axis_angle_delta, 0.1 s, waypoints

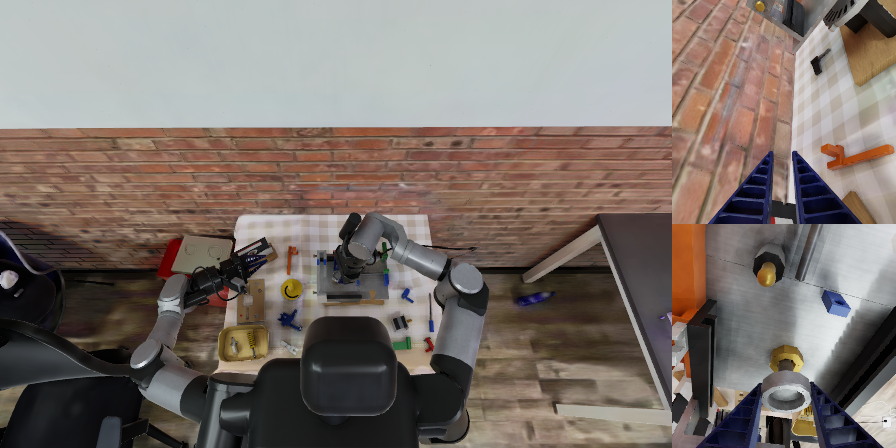R 377 -13 204, -6 22 -97, -95 -30 -1, 40. L 447 242 179, 44 -88 -18, -53 -9 -84, 18. Camera 25 -4 1296, 45 0 -89, -1 -100 0

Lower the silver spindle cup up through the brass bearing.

right position: 0.0 0.0 -0.5; rotation: -0.61 0.79 0.02 0.2; gripper: 2.6
left position: 0.0 0.0 0.0; rotation: -0.62 -0.52 -0.59 0.1; gripper: 1.7
